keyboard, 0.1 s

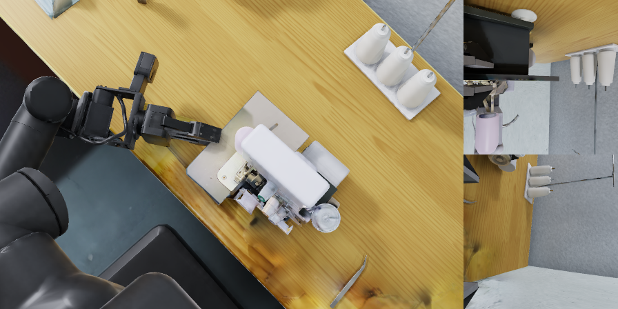R 228 884 -123, 60 28 75, 78 -2 -62, 107. L -34 952 244, 98 0 -20, 0 -100 0, 22. Camera 1053, 0 98 22, 100 0 0

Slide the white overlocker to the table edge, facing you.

L> d1 r1 w2 x3
